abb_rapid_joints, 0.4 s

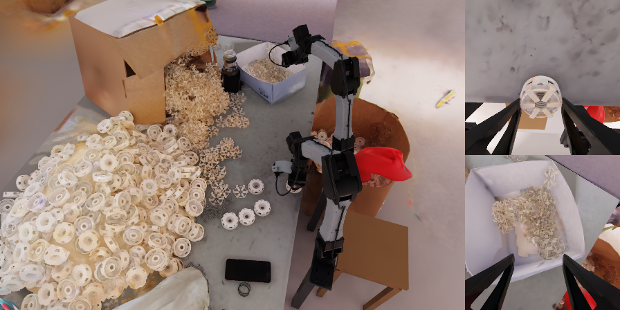R joints -49 113 106 -46 0 0, 336 -624 196, 39 -46 -80, -76 -65 0, 74. L joints -57 103 68 -55 0 -65, 170 -38 43, 0 -1 -100, 12 -99 1, 62. Camera 187 743 1162, 19 -59 -79, -95 -31 0
T_ROB_R: MoveAbsJ [-49.4,112.6,105.7,-46.1,0.0,0.0], vmax, fine, tool0;
T_ROB_R: g_MoveTo 74.4;
T_ROB_L: MoveAbsJ [-57.4,103.1,68.4,-54.8,0.4,-64.7], vmax, fine, tool0;
T_ROB_L: g_MoveTo 62.3;

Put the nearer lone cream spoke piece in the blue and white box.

T_ROB_R: g_MoveTo 74.3;
T_ROB_L: MoveAbsJ [-57.2,103.6,66.4,-53.2,0.6,-64.5], vmax, fine, tool0;
T_ROB_L: g_MoveTo 78.9;
